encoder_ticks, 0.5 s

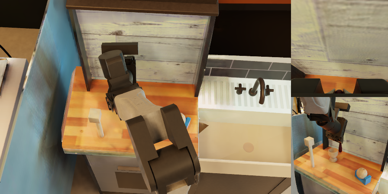R joints 25 105 59 7 18 12, 435 155 91, 80 4 -59, 6 -100 2, 14. Camera -128 63 1017, 48 3 -88, 5 -100 0
2331,3237,2714,2132,2248,2187,14

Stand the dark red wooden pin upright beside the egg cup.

2359,3304,2756,2155,2298,2231,6
